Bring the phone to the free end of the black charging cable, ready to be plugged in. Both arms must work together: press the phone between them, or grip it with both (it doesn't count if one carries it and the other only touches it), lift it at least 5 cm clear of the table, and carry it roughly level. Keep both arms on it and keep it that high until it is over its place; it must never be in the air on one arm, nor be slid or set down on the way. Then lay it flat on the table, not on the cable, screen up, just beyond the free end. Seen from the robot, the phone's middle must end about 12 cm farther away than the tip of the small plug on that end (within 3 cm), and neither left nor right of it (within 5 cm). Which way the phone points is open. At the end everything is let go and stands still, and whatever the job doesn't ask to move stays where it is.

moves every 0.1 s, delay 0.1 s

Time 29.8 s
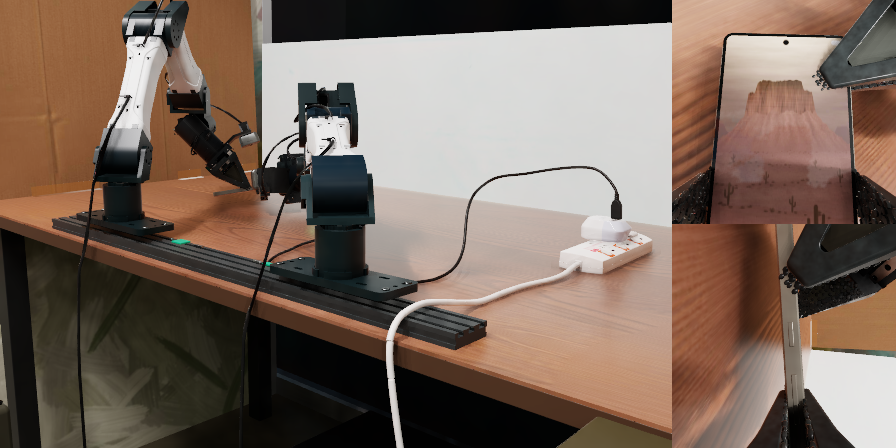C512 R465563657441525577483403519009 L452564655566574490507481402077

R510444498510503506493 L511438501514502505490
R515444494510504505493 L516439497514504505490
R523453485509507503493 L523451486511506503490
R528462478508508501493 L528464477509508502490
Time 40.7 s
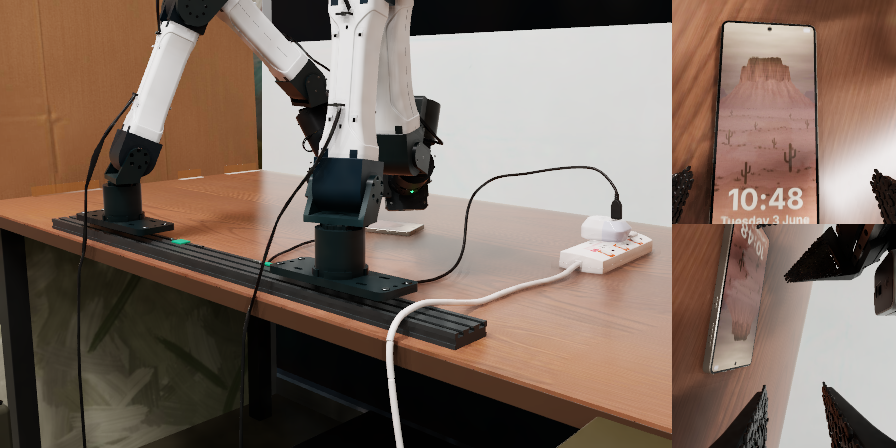C512 R527553570497534594489406533032 L507564590542585468451491413101

L514471506501501490500
L514473506501501490500
L510480504501501493500
L505491501500501496500
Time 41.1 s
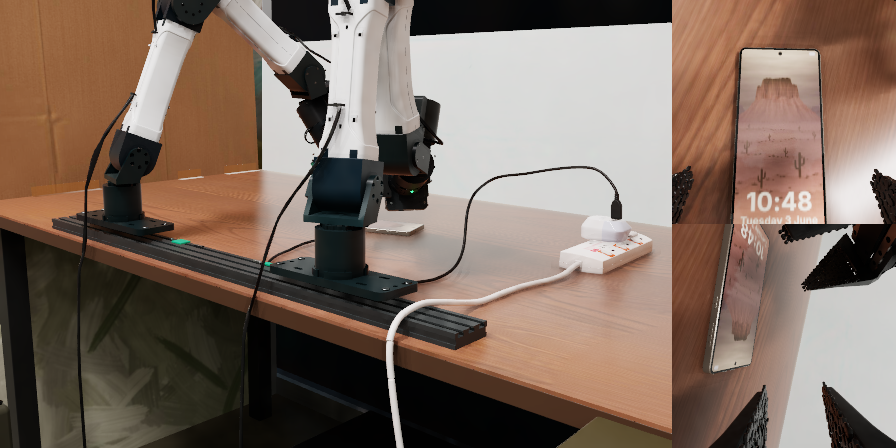C512 R527553570497534594489406533032 L510559592547582468450495413101

L502498500
hold
hold
hold
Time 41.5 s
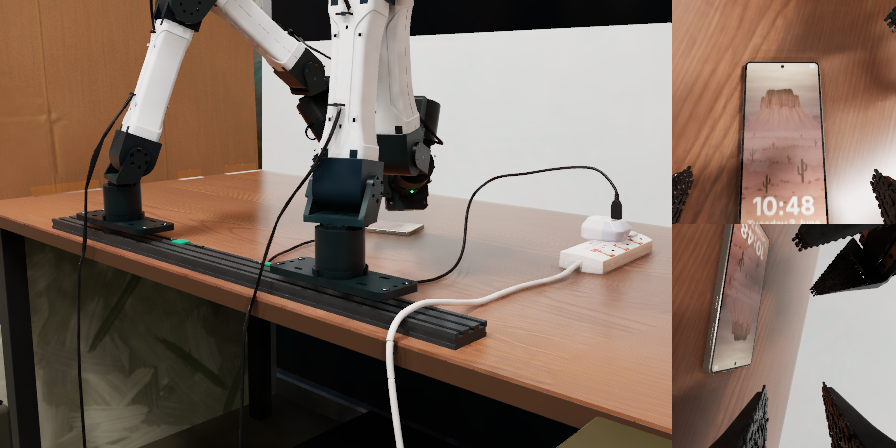C512 R527553570497534594489406533032 L511557592549581468449496414101

hold
hold
hold
hold
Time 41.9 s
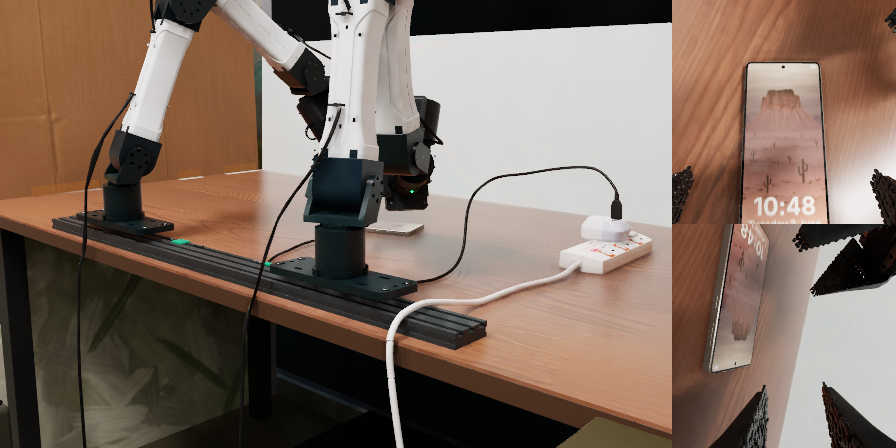C512 R527553570497534594489406533032 L511557592549581468449496414101

hold
hold
hold
hold
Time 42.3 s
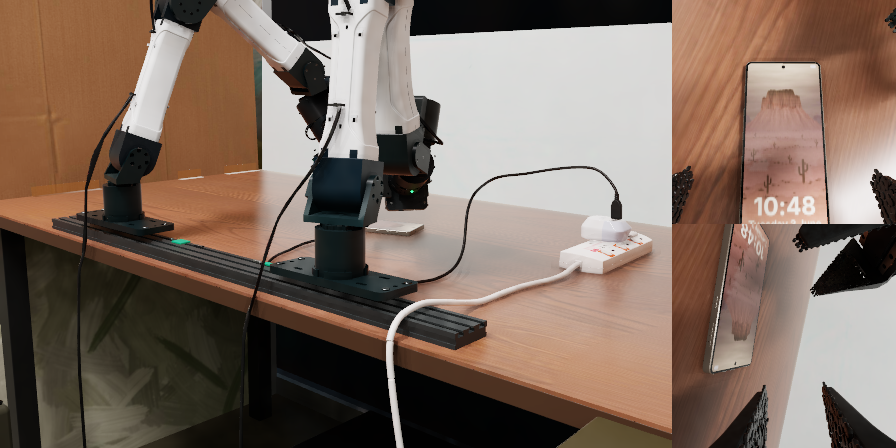C512 R527553570497534594489406533032 L511557592549581468449496414101

hold
hold
hold
hold
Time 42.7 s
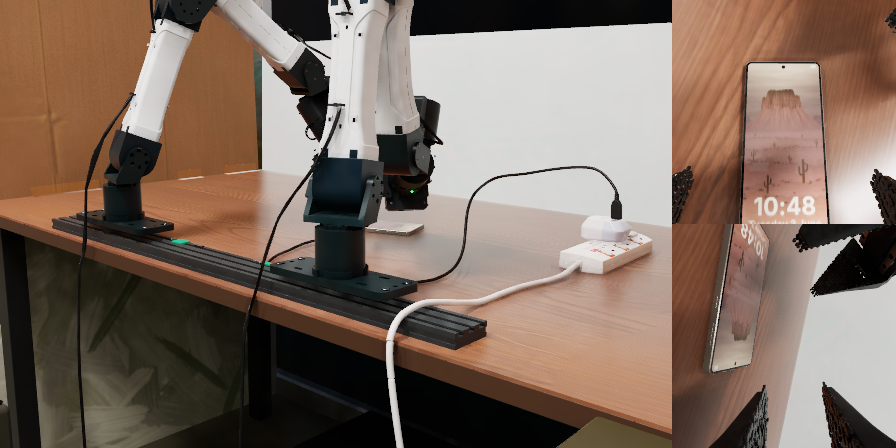C512 R527553570497534594489406533032 L511557592549581468449496414101

done
